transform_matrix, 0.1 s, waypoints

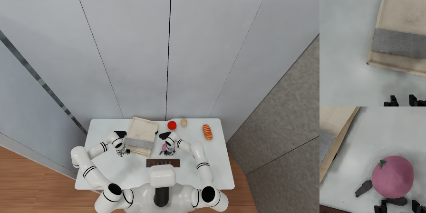R 367 -62 22, 4 1 -100, 23 -97 0, 50. L 333 271 132, 11 0 -99, 1 -100 0, 28. Camera -83 1 1403, 55 1 -84, 0 -100 -1
right matrix: 0.972 0.231 0.037 0.367 0.231 -0.973 0.007 -0.062 0.038 0.001 -0.999 0.022; gripper: 0.050
left matrix: 0.994 0.007 0.111 0.333 0.007 -1.000 0.004 0.271 0.111 -0.003 -0.994 0.132; gripper: 0.028

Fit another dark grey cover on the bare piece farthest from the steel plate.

right matrix: 0.968 0.249 0.031 0.366 0.249 -0.968 0.007 -0.060 0.032 0.001 -1.000 0.015; gripper: 0.051
left matrix: 0.994 0.007 0.112 0.333 0.006 -1.000 0.004 0.270 0.112 -0.003 -0.994 0.131
